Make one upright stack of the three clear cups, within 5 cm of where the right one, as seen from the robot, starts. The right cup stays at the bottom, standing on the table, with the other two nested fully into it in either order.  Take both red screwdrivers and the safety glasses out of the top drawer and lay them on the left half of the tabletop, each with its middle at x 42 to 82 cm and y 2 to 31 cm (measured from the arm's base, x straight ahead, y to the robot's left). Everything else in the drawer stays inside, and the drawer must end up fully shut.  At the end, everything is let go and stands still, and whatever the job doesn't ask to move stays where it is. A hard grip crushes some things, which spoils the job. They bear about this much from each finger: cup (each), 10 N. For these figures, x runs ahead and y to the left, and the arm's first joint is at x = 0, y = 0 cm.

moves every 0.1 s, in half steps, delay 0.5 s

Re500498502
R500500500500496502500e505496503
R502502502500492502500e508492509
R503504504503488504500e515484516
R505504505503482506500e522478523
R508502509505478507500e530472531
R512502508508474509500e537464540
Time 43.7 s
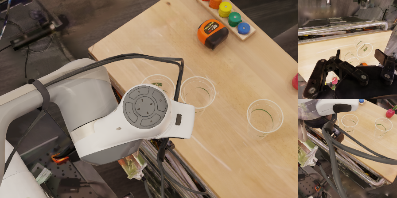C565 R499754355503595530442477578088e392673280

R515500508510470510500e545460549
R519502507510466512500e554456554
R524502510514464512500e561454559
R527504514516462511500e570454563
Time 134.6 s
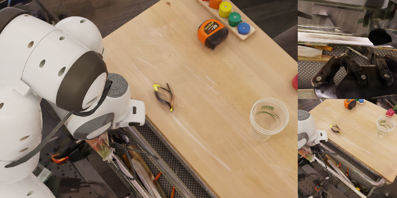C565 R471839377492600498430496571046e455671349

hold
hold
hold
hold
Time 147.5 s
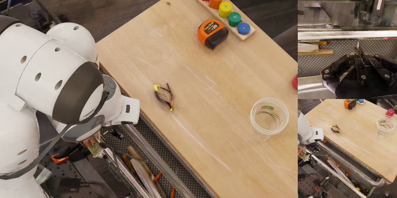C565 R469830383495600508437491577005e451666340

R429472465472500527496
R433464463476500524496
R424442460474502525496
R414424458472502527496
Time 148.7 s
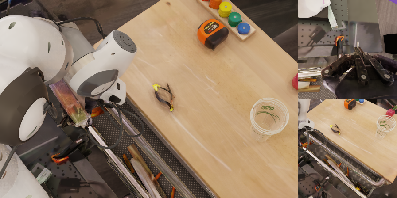C565 R436803376448581473441488580005e430659325

R577484560515506469496
R586508563515506469496
R591522568513504467496
R593528568513504467496
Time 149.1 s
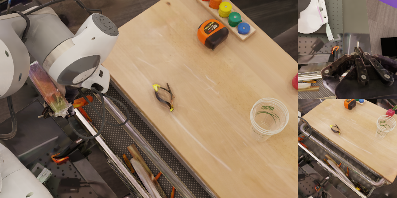C565 R432787378454586478439488579005e415658311

R593534569509504470496
R595538571509504472496
R595538569508504474496
R597540571508502476496
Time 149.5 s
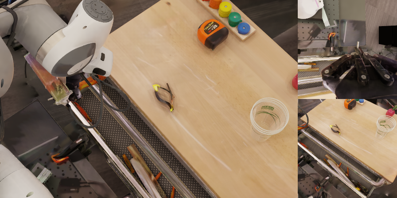C565 R440783388465593489439486578005e411659306

R597542573506502477496
R594542573507502479496
R592542576507504481496
R592544578507504483496
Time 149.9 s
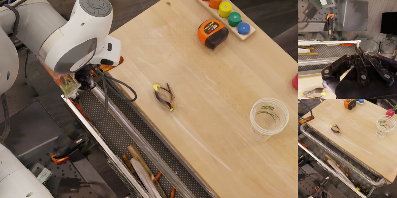C565 R450785397477597498438487577005e414658310

R590544578505504483496
R590546578506502485496
R586550579506502487496
R582550575506502489496
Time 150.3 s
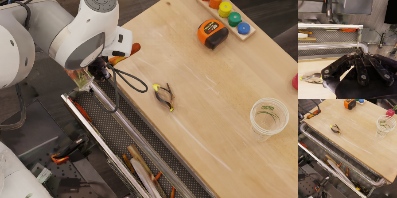C565 R461788406486599503437489577005e421658318

R565544562505502493496
R548552547503502495496
R538556534503502495496
R531558525503502493496
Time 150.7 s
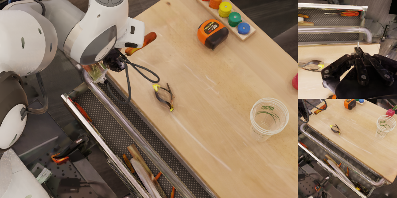C565 R472791416494600507436491576005e430658326

R526548520503502495496
R523544516503502495496
R525538516503502495496
R525538516503502495496
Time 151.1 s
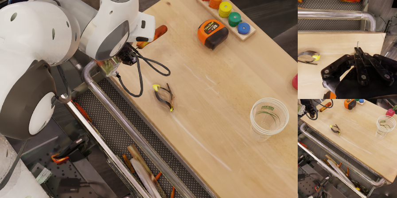C565 R478796422496600508436491576005e438660332

R523538516503502495496
R521538517
R519538515
R519536515
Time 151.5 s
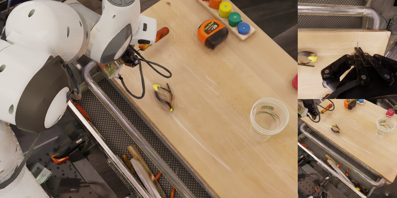C565 R479801423497600509436491576005e442662335

R517530515
R515524514
R513520514
R512518512
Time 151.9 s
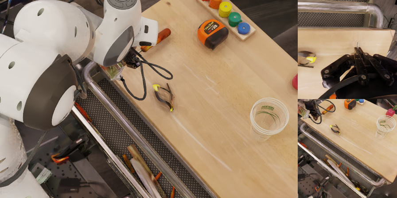C565 R480803423498600509436491576005e444663337

R512518512
R512518512
R510518510
R507514507
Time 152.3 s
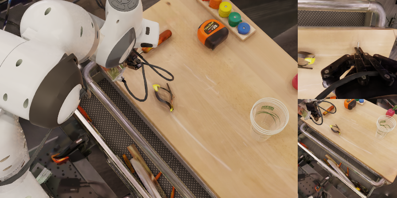C565 R481805424497600509436491576005e446663338

R504510501
R504504499
hold
R501498496
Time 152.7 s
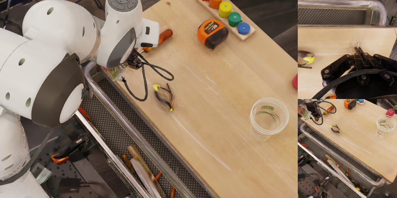C565 R482806425499599510436492577005e447664339

R499498496
R497498496
R495498497
R496498499
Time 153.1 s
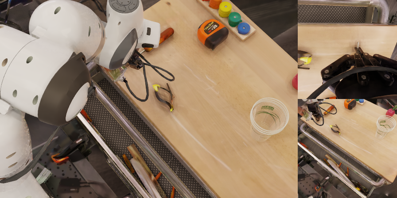C565 R483807426499599510436491577005e449665340

R496498499
R496498499
R497498496
R497498496
R499498496
R499498496
R499498496
R499498496
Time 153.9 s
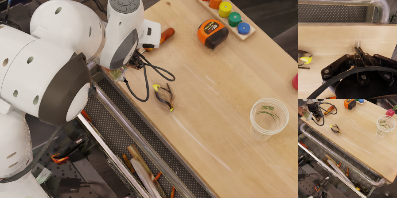C565 R483807426499599510436491577005e449665340

R499498496
R499498496500500500520
R499498496500500500520
R499498496500500500519
R500496498500500498510
R500496500
R500496500
hold
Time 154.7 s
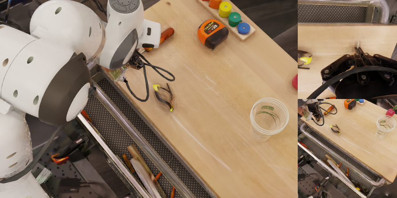C565 R483808425499599510437491577015e449665340

hold
hold
hold
hold
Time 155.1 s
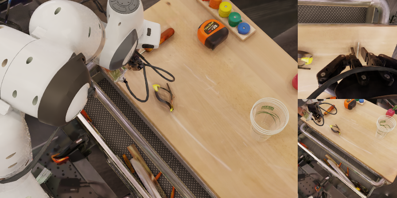C565 R483807425499599510436491577024e449665340

hold
hold
hold
hold
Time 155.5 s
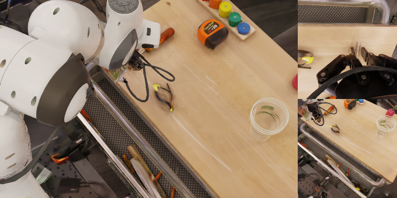C565 R483807425500599510436492577024e448665339

hold
hold
R497464492499500504500
R491428485499500506500
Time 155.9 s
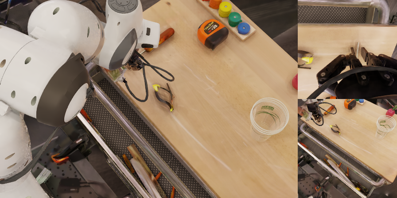C565 R482807425500599510436492577024e448665339

R476438464495502517532
R458458444494500523532
R450490429493498530530
R444514420492498534521
R442524419492498536511
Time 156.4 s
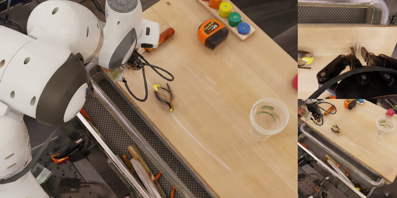C565 R482805424499600509437492577024e446664338

R445524426494498534500
R459516448496498527500
R464510457498498523500
R468506465499498520500
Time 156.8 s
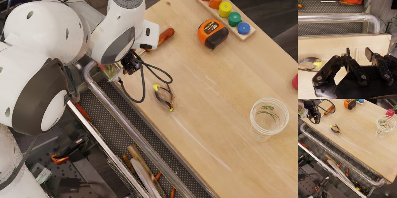C565 R476801415487599504440489579055e441661333

R470504469501498520500
R475504472503500518500
R480502477503500516500
R483500481502500514500
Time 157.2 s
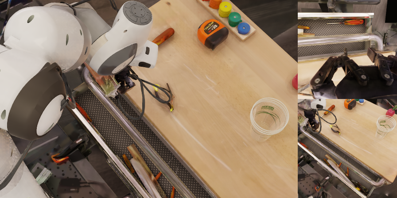C565 R469805405474597498442486580056e440661332

R485498486504500513500
R486498488504500513500
R488498488504500513500
R488498490504500511500
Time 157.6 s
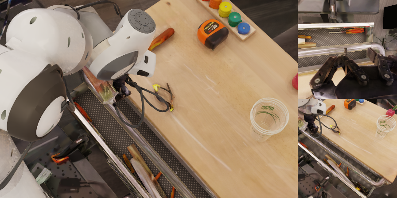C565 R465807400468595495443484581056e441661332

R491498495506500509500
R494496501508498509500
R494494503508498509500
R497494505507500507500
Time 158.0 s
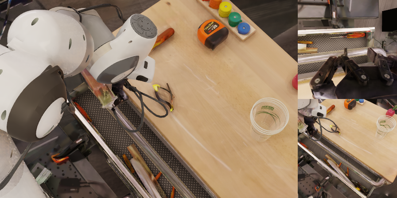C565 R463807397464593494444484581056e441661332

R497494505507500507500
R497494507507500507500
R499494504507500505500
R501496504
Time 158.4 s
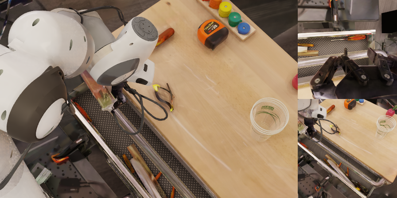C565 R463808396463593493444483581056e441661332

R498496502
R496498503
R496498503
hold
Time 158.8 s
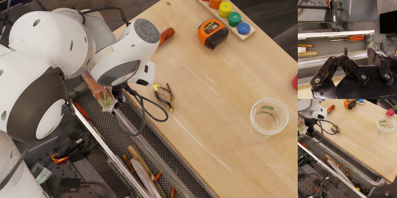C565 R462807396460592495445480581056e441661332

hold
hold
hold
R487528492503500495500
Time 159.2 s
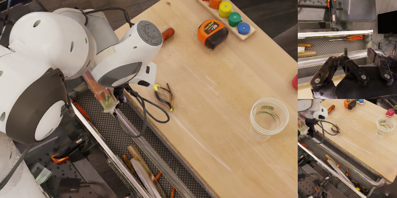C565 R462807397460592497445479580056e441660331

R473554486507500491500
R462578482510498486500
R467570485508498487500
R470580489508498488500
R477588496508498488500
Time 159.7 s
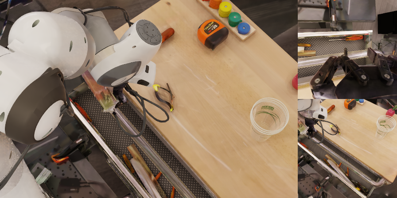C565 R462807397460592497445479580056e441660332

R479602497508498488500
R482588501507498493500
R476586504502498500500
R473586507497498505500
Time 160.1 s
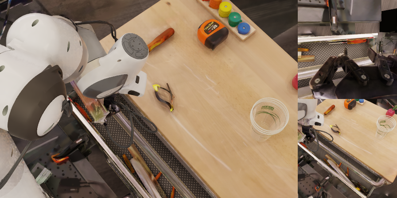C565 R457816393465594500444479580056e442661333

R473570519492498513500
R469558530485498521500
R466544538487498518500
R465534544490498512500
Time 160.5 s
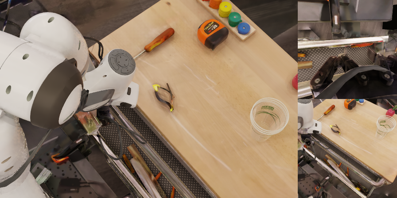C565 R454826391469595503443479579056e448664339

R465526546493498505500
R465522546494498501500
R475518535
R486518523
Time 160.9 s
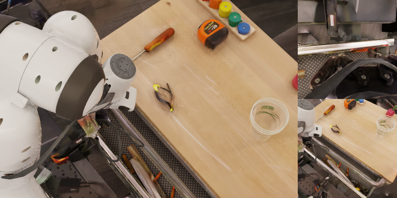C565 R451832393463593500444477580056e454669345

R496520515500500490500
R505520515507500479500
R509522517513500469500
R505520515516500465500
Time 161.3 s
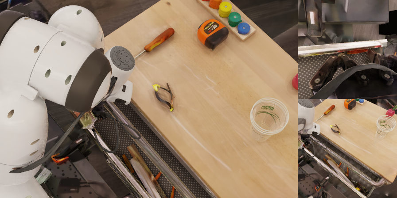C565 R446833399461592499444477580056e456671348

R505518517518500461500
R508518521517500459500e477520546
R511516527519500456500
R511516531519500456500
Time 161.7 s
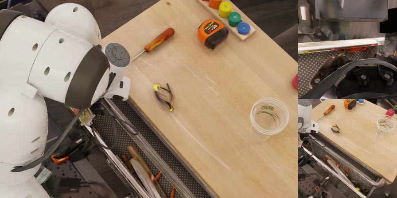C565 R447834401467594503442478578056e454671350

R511516516513498469500
R512516500507500483500
R511516494503502491500
R512500488500506502500
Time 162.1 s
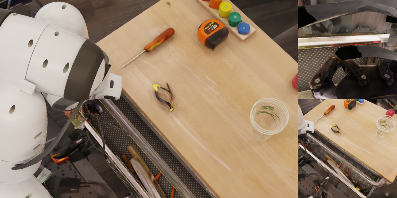C565 R450834404487598512438483577056e452672352

R511486484499508508500
R508486487499508508500
R503488491499504506500
R496492499
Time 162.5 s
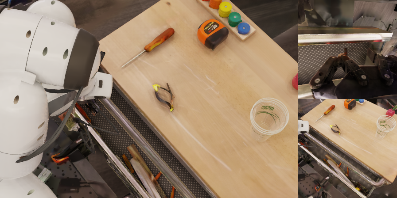C565 R452834405500598517436486575056e451674356

R490496502
R488498502
R490498502
R492498503
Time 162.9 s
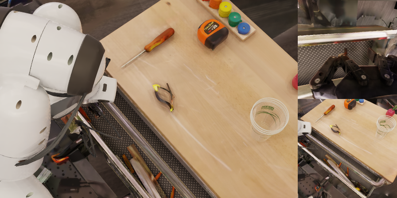C565 R454833403498598517440485578056e452673354

R494498503
hold
hold
hold
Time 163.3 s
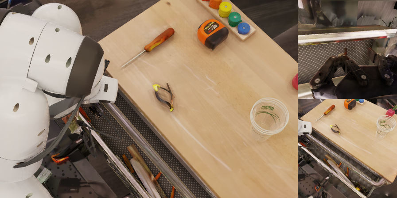C565 R454833403497599517439485578056e452672352

hold
hold
R507502479495496509500
R512502462491494516500
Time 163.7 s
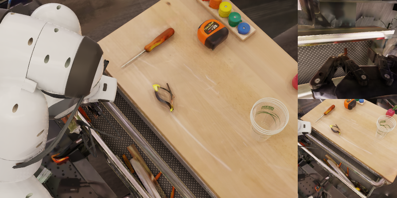C565 R453833403496598517439484578056e452672352

R517500459491494518500
R515498459488496522500
R504498465488494526500
R500498474490494524500
R500500486492494524500
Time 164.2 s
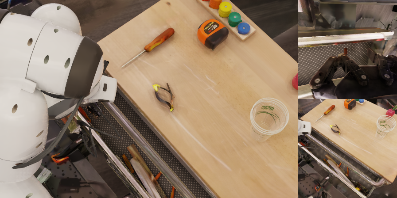C565 R452833401493599515439484577056e452671350

R499506492492496522500
R499508496493496519500
R498514502491498520500
R497520505488498522500
